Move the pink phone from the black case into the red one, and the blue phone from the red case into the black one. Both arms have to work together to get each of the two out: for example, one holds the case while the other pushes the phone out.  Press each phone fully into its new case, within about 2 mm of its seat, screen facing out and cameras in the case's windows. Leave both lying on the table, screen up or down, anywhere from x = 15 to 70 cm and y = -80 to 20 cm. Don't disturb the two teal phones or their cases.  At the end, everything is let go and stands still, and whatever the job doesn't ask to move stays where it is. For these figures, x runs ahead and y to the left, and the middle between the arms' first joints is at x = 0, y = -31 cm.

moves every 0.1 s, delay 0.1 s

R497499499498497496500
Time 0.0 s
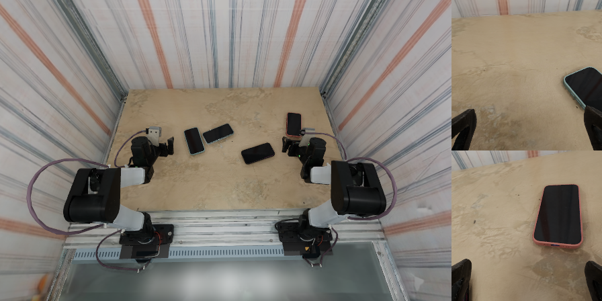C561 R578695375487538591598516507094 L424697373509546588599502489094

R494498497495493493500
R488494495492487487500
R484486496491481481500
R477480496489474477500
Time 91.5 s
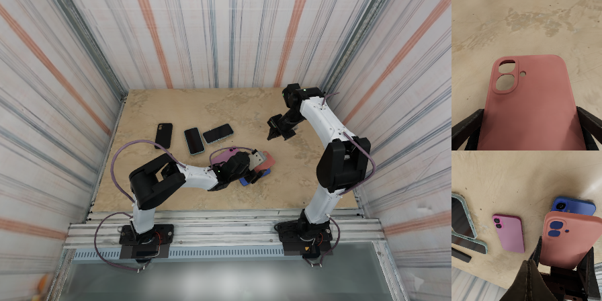C561 R545677364460592503554526420000 L530701345569553549553507416075

R476530528493492509500 L488512489492502510490
R474527517494493508500 L474502493490501515490
R473525511496494507500 L460494497488500520490
R476522505496495505500 L440498503484498527490
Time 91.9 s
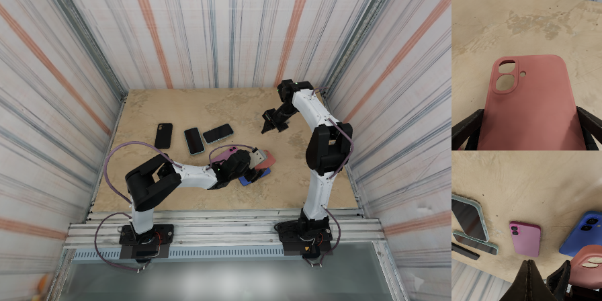C561 R541683375453588498555527421000 L529696346568555549554508416075

R477521504497495504500 L426510505479498533490
R482518505499496503500 L420529500474499536490
R488518505499497502500 L420543491470501536490
R491516505499497502500 L427549482469502533490
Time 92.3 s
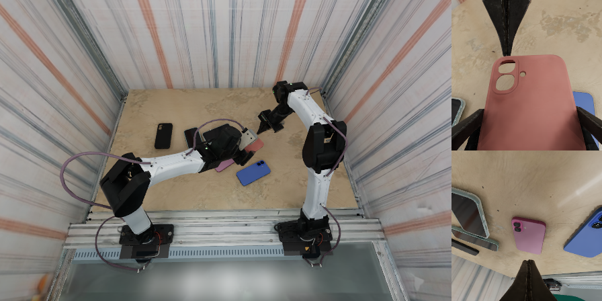C561 R537684375450587495556527421000 L514682356555566551559513420075

R491517505499497501500 L433547477469503530490
R492517505 L448547473473504523490
R492517504 L459550471476504519490
R492517503 L470553468478504515490
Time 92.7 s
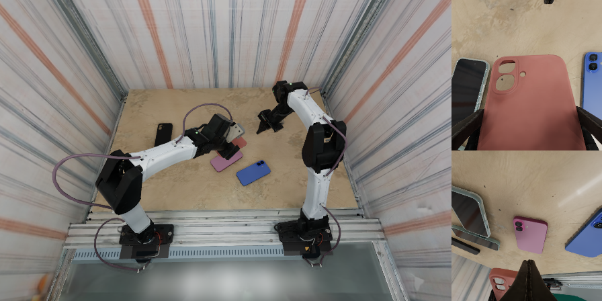C561 R536684375450586495555528422000 L499684360541580543559513420075

R492517503 L478553468480504513490
R493517503 L480551469481503511490
R493517503 L480551470481503511490
R493517503 L480550470481502511490
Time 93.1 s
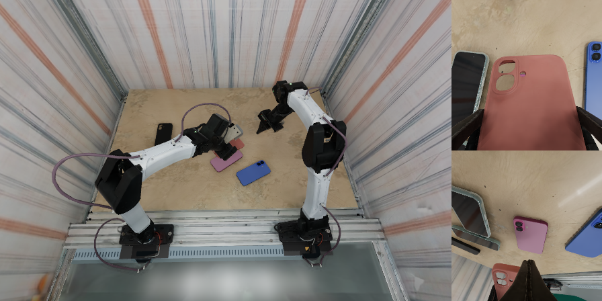C561 R536684375450586495555528422000 L497686359539582541557513419075

R492517503 L481547472482502511490
R492517503 L481547472482502511490
R493515503 L481547472482502511490
R494511503 L481547472482502511490
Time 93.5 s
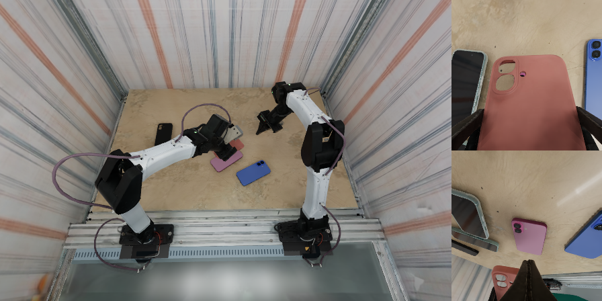C561 R536686375450586493556526421000 L497686359539582541557513419075

R494510503 L481547472482501511490
R495509503 L481547472482501511490
R496508502 L481547472482501511490
R496507502 L481547472482501511490
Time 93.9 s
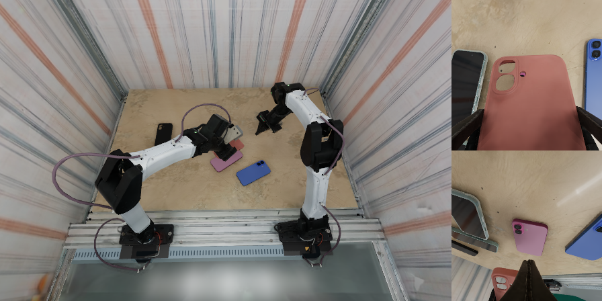C561 R535687376450586493556527422000 L497686359539582541557513419075

R496507502 L481547472482501511490
R496507502 L482543474483501510490
R496507502 L484532478486501508490
R496507502 L488517484490500506490
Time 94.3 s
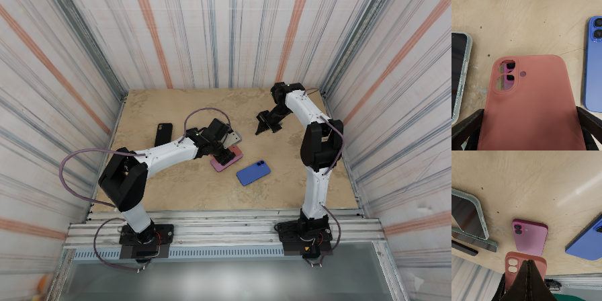C561 R535687376450586493556527422000 L495694355535587533555509417075

R497506502 L491509488493500504490
R498503501 L491508489493500504490
L492508490494500504490
L491508490494500504490
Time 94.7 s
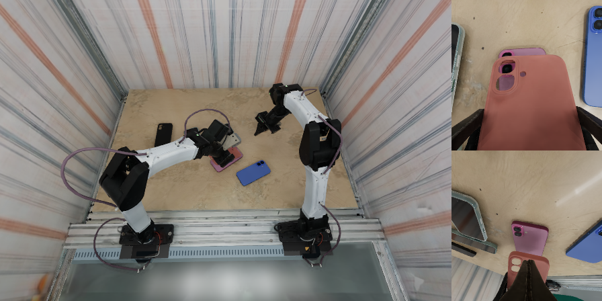C561 R535689376450586492557527422000 L494695354535588531555508417075

L492508490494499504490
L492508490494499504490
L492508490494500504490
L491508490494500504490
L492508490494500504490
L491508490494499504490
L491508490494499504490
L491508490494499504490
L491508490494500504490
L491508490494500504490
L492507491495500504490
L493506492495500503490
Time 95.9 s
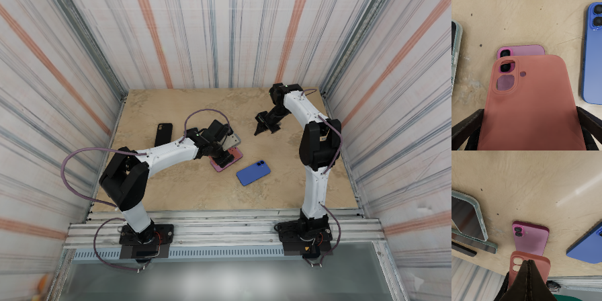C561 R534689376450586492557527423000 L494695354534589530554507416075

L493506493496499503490
L494506493496499503490
L494506493496499503490
L494506493496500503490
L494506493496500503490
L494506493496500503490
L494506493496500503490
L494506493496499503490
L495505494496499503490
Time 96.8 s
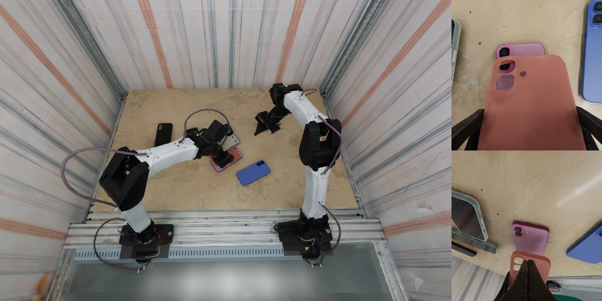C561 R534689376450586492557527423000 L493696353534590529554506416075

L496504495497500502490
L497503497
L498502498
L498502498
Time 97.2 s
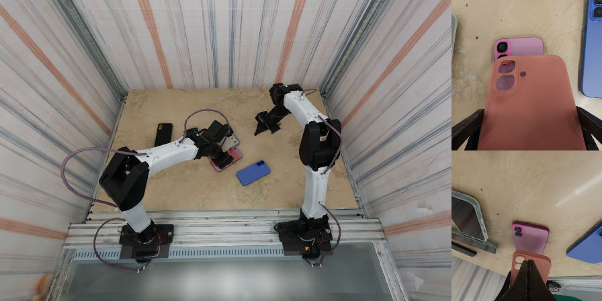C561 R534689376450586492557527423000 L493696352533590527554506416075

L498502498
L505500507
L511499515498499501490
L518496524
L522491529500498499490
L520496524
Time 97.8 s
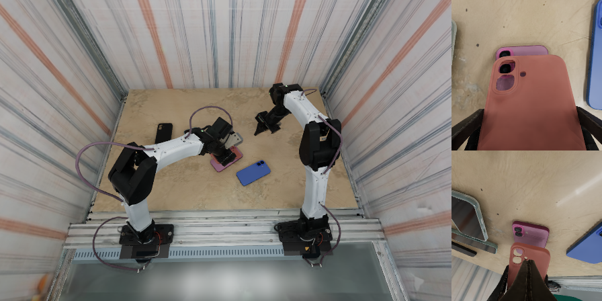C561 R534689376450586492557527423000 L496697357531591526555505416075

L516504518
L510512509
L507513506
L505509504
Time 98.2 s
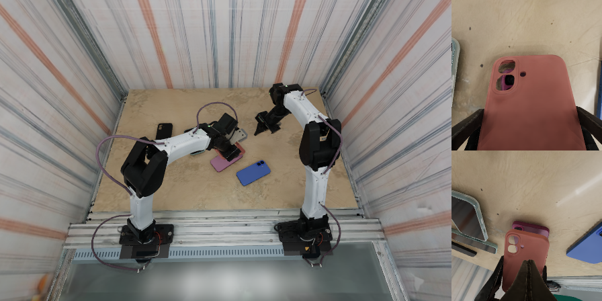C561 R534689376450586492557527423000 L500700362531592526555505417075

L504507504
L505504504502499497490
L503504503
L503502503
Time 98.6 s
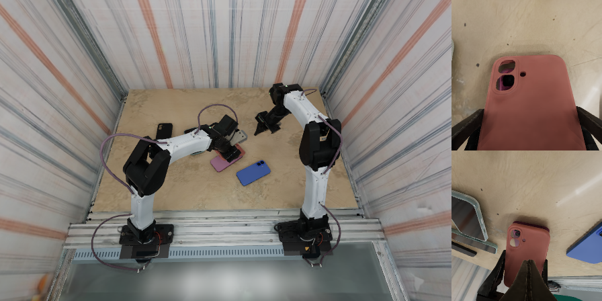C561 R534689376449586492557527423000 L500703362531592525555505417075

L504501503
L503501502
L503502502
L503502502
L503502502
L502502502
L502502502
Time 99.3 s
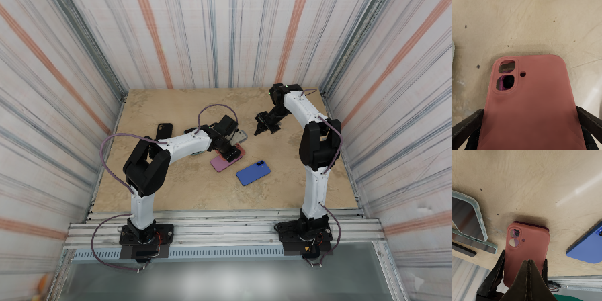C561 R534689376450586492557527423000 L501703362531591526555505417075

L502502501
L502502501
L501502501
L501502501
L501502501
L501502501
L501502501
L501502500
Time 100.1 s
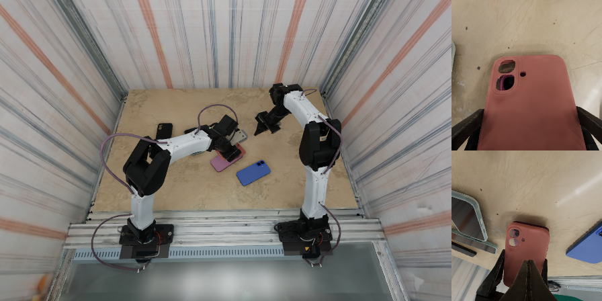C561 R534689376450586492557527423000 L501703363532591526555505417075

hold
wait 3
L500506500499500501490
L499511499
L495512497
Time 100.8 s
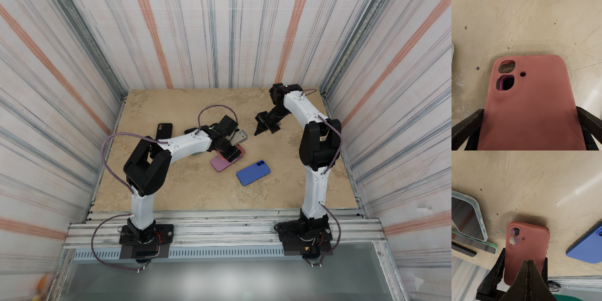C561 R534689376450586492557527423000 L501704363532591526556504417075

L492510494
L489508492499500501490
L486508490
L483510488498500502490
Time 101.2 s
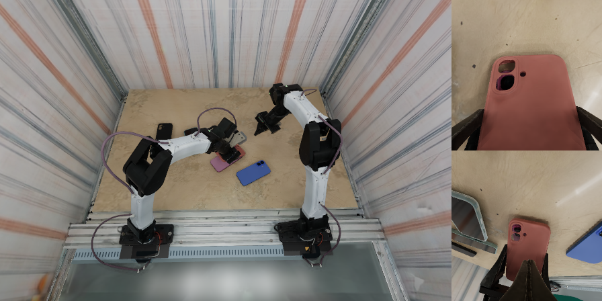C561 R534689376450586492557527423000 L501706362534590527556504417075

L481512485499500501490
R492504496 L479514484501500499490
R485507491 L477516483502500497490
R475510487 L476516482502499497490
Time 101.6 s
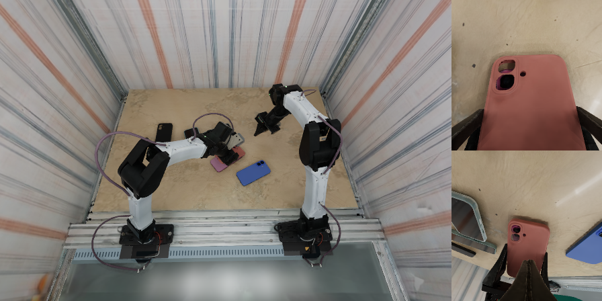C561 R534690375450586491558526423000 L500708362540586532556505417075

R469509487502502501500 L477516482501499497490
R466508489503503502500 L480516484500499498490
R466508491503504502500 L482516485500500498490
R477504499503505502500 L483513486
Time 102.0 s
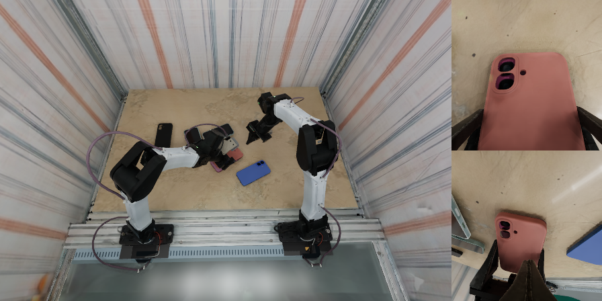C561 R524695367450586489560525424000 L497711360549579538557505418075

R479504500502505502500 L483514486497499501490
R481503500502505502500 L483514485497499502490
R481504498502505502500 L483514485497499502490
R484501499502503501500 L483513486496499504490
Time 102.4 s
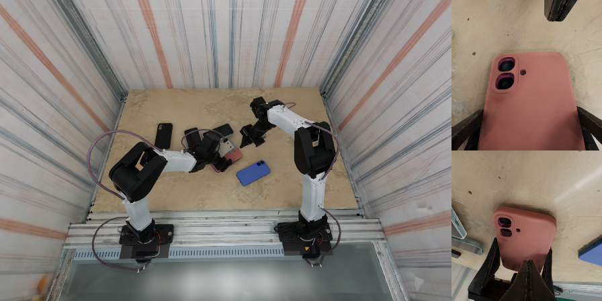C561 R518698365450586490559525423000 L496712359553574541557505418075

R486499501502503501500 L484513486495499504490
R489498503502504501500 L484514486495499504490
R489500501502504501500 L484514486495499504490
R490500500501503501500 L485514486495499504490
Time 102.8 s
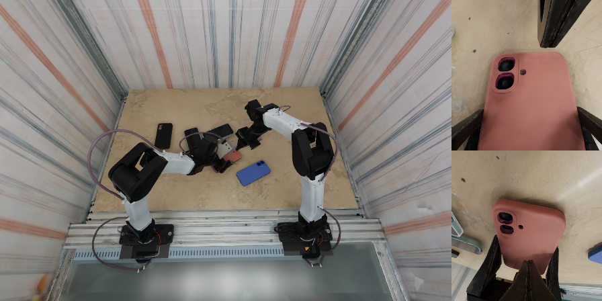C561 R514699363449586490558526423000 L496713359555571543557505418075

R491499501502503501500 L485514487495499504490
R492498503502503501500 L485513487494499505490
R492499501 L486513488494499505490
R491499501 L486513488493499506490
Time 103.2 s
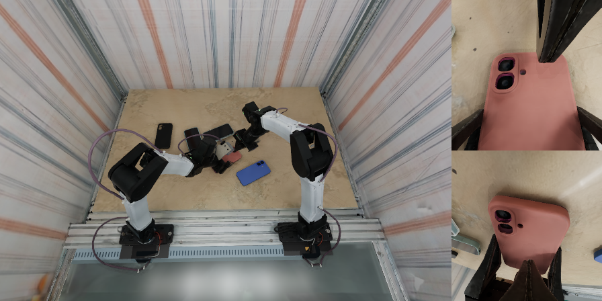C561 R511701362449585491558526422000 L495713359557570544557505418075

R493499502 L486514487493499506490
R496498503 L486514487493499506490
R498497505 L486514487493499506490
R499497504 L486514487493499507490
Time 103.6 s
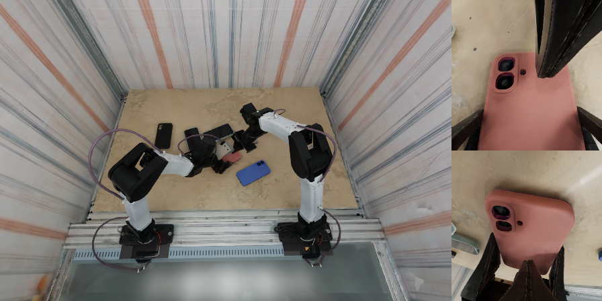C561 R510701361449585491557526422000 L495713359557570544557505418075

R499496504 L486514487493499507490
R499496504 L486514487493499507490
R499496504 L486514488493499507490
R499496504 L486514488493499507490
R499496504 L486513488493499506490
R500497504 L486513488493499506490
R500498503 L486513488493499506490
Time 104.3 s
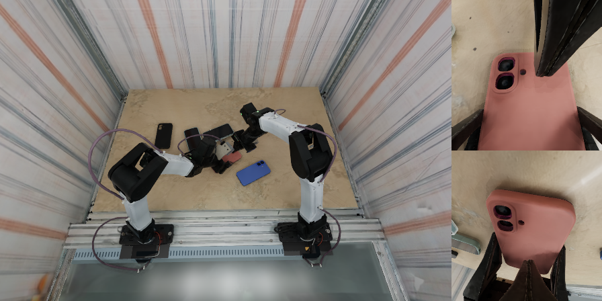C561 R509701361448585491556526422000 L495713359557570544557505418075

R500500502 L486514487493499507490
L486514487493499507490
L488512489494499506490
L488512489494499506490
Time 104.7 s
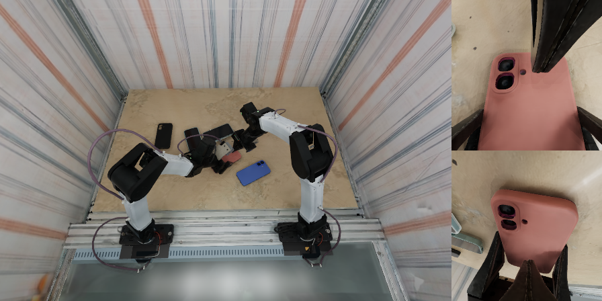C561 R509700361448585492556527421000 L495713358557570544557505418075

L488512489494499506490
L488512489494499506490
L488512489494499506490
L488512489494499506490
L489512490494499506490
L490512491494499506490
L491513492494499505490
